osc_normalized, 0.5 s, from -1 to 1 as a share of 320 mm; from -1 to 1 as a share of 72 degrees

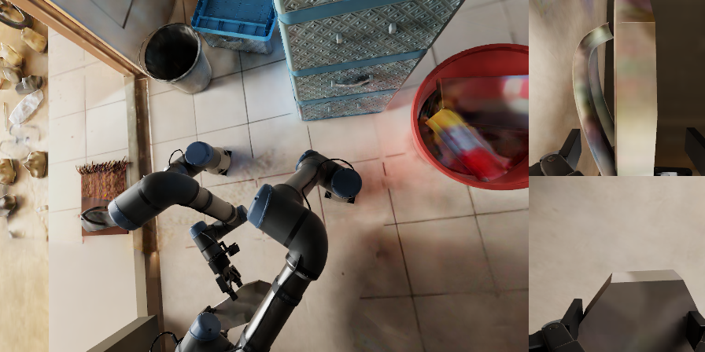R -615 24 247, 1 0 -100, 68 74 0, 80. L -506 -26 249, -64 -77 -1, 1 -2 100, 87. Camera -92 -235 1123, 5 24 -97, 22 -95 -23

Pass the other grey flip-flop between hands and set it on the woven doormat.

[-0.001, -0.001, -0.001, 0.000, 0.000, 0.000, -0.03, 0.000, 0.000, -0.001, 0.000, 0.000, 0.000, 0.82]
